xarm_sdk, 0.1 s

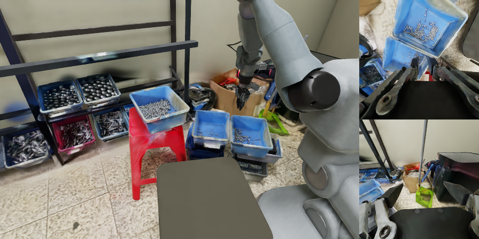R 420 -320 523, 92 28 -28, 29 -96 0, 101. L 397 194 422, 0 0 -100, -99 -13 0, 21. Camera -426 630 984, 80 -11 -59, -14 -99 0
right.set_servo_cartesian([419.6, -320.1, 522.7, 179.1, -73.6, 17.9])
right.set_gripper_position(850)
left.set_servo_cartesian([396.7, 194.0, 421.7, 179.8, 0.0, -82.7])
left.set_gripper_position(177)

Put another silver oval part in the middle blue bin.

left.set_servo_cartesian([401.2, 252.7, 458.0, 180.5, 0.4, -74.8])
left.set_gripper_position(181)
